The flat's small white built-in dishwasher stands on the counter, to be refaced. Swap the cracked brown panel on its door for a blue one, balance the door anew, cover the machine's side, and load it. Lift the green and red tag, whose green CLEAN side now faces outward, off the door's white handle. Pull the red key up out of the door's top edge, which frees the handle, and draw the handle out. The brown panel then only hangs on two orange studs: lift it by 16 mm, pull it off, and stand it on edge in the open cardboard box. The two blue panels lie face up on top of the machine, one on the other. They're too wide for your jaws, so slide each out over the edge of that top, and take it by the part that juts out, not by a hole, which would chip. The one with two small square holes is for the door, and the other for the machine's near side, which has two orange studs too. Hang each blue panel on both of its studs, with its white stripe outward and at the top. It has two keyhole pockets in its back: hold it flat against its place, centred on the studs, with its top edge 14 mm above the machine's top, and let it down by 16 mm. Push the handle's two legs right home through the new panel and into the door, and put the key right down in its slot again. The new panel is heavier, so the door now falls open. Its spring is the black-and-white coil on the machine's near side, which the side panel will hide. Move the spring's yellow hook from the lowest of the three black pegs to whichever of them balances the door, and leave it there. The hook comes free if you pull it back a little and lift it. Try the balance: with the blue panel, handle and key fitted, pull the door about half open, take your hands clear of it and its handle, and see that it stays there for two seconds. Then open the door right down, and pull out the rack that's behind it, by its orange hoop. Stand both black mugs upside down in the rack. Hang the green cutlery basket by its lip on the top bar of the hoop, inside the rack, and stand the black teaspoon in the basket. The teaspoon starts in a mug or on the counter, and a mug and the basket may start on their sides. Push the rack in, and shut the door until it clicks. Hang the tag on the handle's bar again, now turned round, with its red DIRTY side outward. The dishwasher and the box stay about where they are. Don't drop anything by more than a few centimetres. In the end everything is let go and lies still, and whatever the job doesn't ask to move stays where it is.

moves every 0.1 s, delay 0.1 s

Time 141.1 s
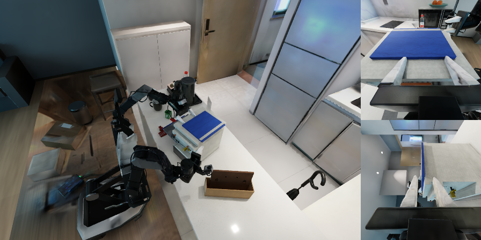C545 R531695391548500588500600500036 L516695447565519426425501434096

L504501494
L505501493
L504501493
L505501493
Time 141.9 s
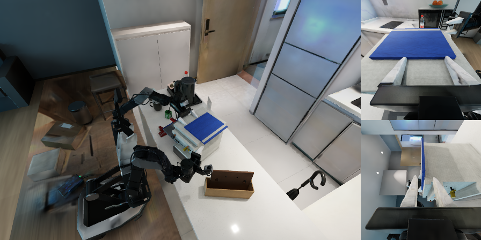C545 R531695391548500588500600500036 L519695443565519426425501434096

hold
R507499513
R513499524
R513499529
R511500525
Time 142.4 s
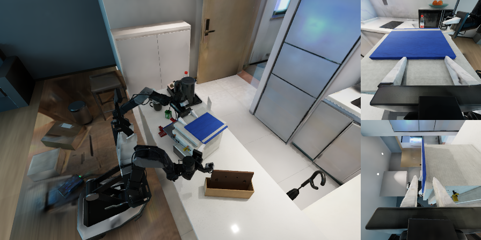C545 R534695395549500587499600500036 L519695443565519426425501434096

R510500520500500500500
R508500517
R504500511
R503500509
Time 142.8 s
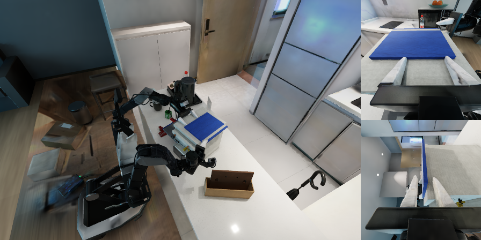C545 R537695402549500587499600501036 L519695443565519426425501434096

R504501509
R504501510
R504501510
R504500509
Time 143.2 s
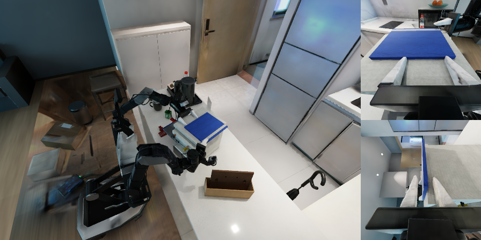C545 R539695404549500587499600501036 L519695443565519426425501434096

R504500509
R503501507
R501501505500499500464
R500501503500499500464
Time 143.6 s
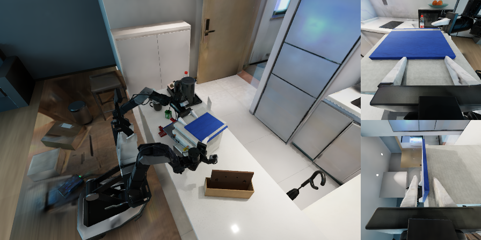C545 R540695406549500587499600501030 L519695443565519426425501434096

R500500503500500499478
R500500502500500499491
R500500503500499500491
R500500502500500500491
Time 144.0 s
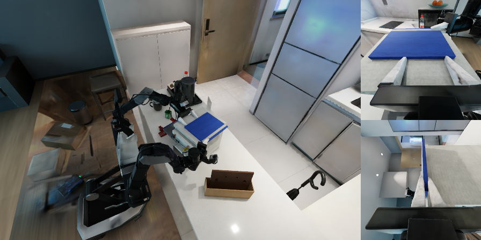C545 R540695407549500587499600501010 L519695443565519426425501434096

hold
hold
hold
hold
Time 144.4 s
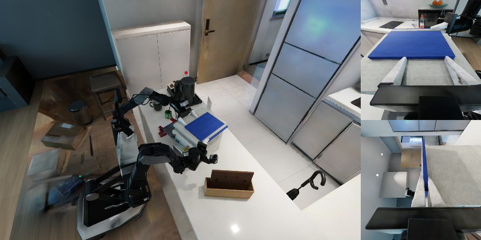C545 R540695407549500587499600501010 L519695443565519426425501434096

R499490501500499499491 L491499512
R498481502 L481497523
R497474501 L475496532
R498477499500500497491 L485496526
R491476502499497492491 L485496525502500500460
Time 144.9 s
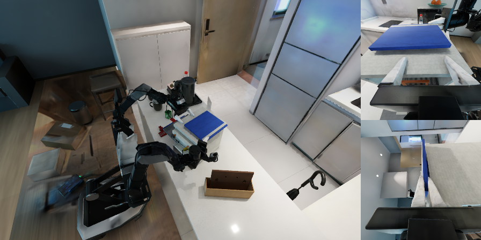C545 R540691408548501588497600500010 L513694449564520426424500435096

R483478506498494490491 L480496528505502500460
R479475508497493489491 L477496535507501502460
R477475508497492488491 L475497536508502503471
R475477508497492487491 L472496532509505503483
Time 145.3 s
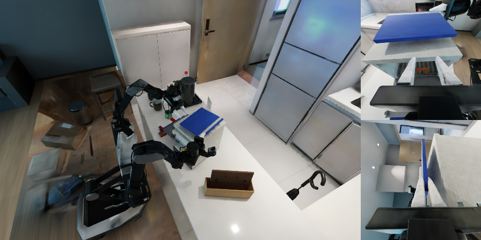C545 R533685411540500592508600497010 L505695458560527425422503438046

R476480507498493488491 L474494528509506503494
R476483507497494489491 L473489526507505502500
R476486506497494489491 L471487525506506501500
R474486507497493489491 L468485525506506501500
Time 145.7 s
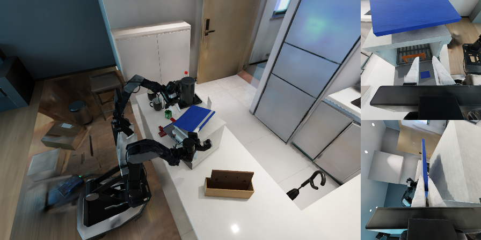C545 R524680415530499595523597494010 L493696467551540423415506447035

R484490503498496492491 L482487518503502500500
R484492503498496493491 L481486515501502500500
R480493504497495491491 L473486515502505500500
R474492506497494489491 L466485519503506501500
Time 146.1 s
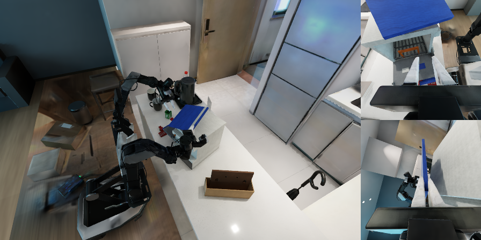C545 R517678417522500597534594492010 L484694472543545422411505454035

R483492503498497492491 L479485513501503499500
R484495502498496492491 L480485511500502499500
R481497503497495490491 L473485512500504500500
R476497505496494489491 L466482515500504500500
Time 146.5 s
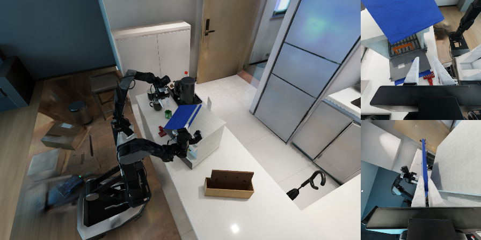C545 R510677419516502599545589491010 L473691476536548420408504461035

R483496503498497493491 L479484511
R484497502498497493491 L478484508499501499500
R481501503497496490491 L471484508499503499500
R477502504496495489491 L465481510498504500500
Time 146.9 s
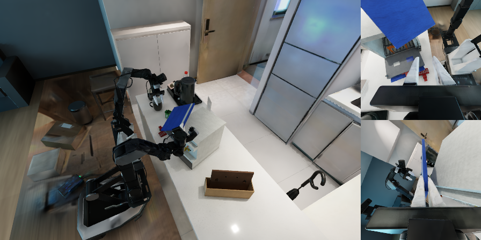C545 R502678421510505599555583490010 L463687479531548418406502466035

R484499502498496493491 L478484507
R482502502497495491491 L493491505
R475507504495493486491 L500495503
R469510505494492485491 L500496503
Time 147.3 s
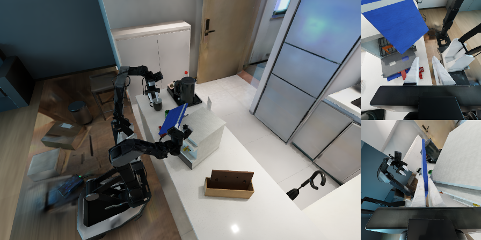C545 R495680423503510599567574491010 L455684480528547416405501469035

R470510504494492484491 L501497502
R473511504494491484491 L501497502
R475511504494491485491 L500497501
R478509504494490485491 L500498501
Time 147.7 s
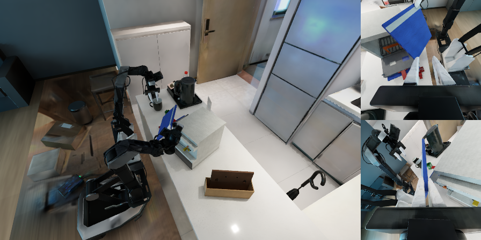C545 R484686425494520598583556494010 L456683481528547416405501469035

R479507503495490484491
R483505504496490484491
R485504505497489484491
R488501506499489485491
